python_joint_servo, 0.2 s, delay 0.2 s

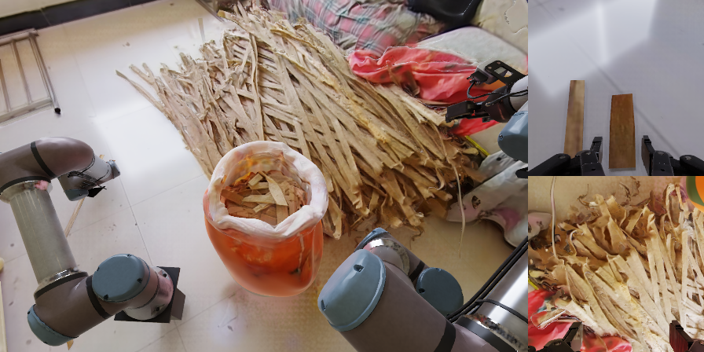R joints 46 -127 110 -95 -69 -42, 379 -442 745, 51 1 -86, -4 100 -1, 88. L joints 125 -13 76 -177 -110 218, 615 872 33, 50 -6 -87, -11 -99 0, 43. Camera -150 50 1265, 53 0 -85, 5 -100 2
right.servo_j([0.796, -2.214, 1.919, -1.662, -1.208, -0.732])
right.gripper.move(0.088)
left.servo_j([2.175, -0.220, 1.331, -3.097, -1.917, 3.800])
left.gripper.move(0.043)

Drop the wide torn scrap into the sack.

left.servo_j([2.168, -0.210, 1.313, -3.085, -1.912, 3.802])
